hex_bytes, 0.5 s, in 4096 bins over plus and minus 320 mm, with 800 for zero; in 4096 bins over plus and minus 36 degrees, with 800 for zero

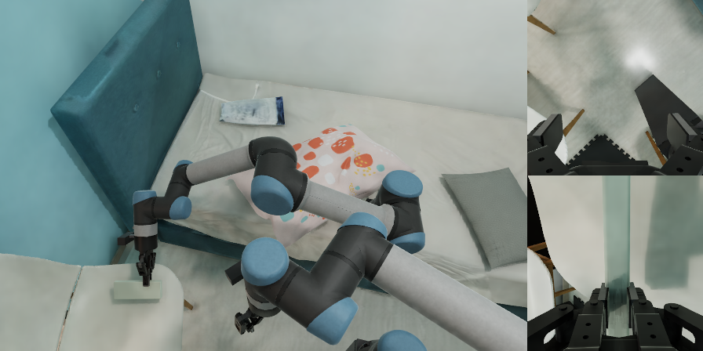R -400 1165 444, 1 65 -76, 1 76 65, 13. L 6 814 228, 2 100 -2, 83 -1 56, 85. Camera 1679, 0 80 61, 100 0 0

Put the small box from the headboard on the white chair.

7FB870865800800800FF0800800800800800800000
